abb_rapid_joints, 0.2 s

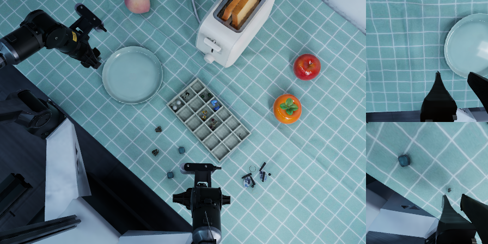R joints 38 73 -27 2 49 -4, 121 -193 41, -2 -1 -100, 64 -77 -1, 25. L joints 0 66 -41 -2 57 1, 214 289 122, 23 -1 -97, -4 -100 0, 48. Camera 113 -146 1030, 14 13 -98, 66 -75 -1
T_ROB_R: MoveAbsJ [38.3,73.5,-27.3,2.3,48.5,-4.1], vmax, fine, tool0;
T_ROB_R: g_MoveTo 25.0;
T_ROB_L: MoveAbsJ [0.2,65.7,-41.5,-2.3,56.9,1.1], vmax, fine, tool0;
T_ROB_L: g_MoveTo 48.5;

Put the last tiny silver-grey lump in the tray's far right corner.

T_ROB_R: MoveAbsJ [38.4,73.2,-26.5,2.5,48.3,-4.0], vmax, fine, tool0;
T_ROB_R: g_MoveTo 25.7;
T_ROB_L: g_MoveTo 49.9;
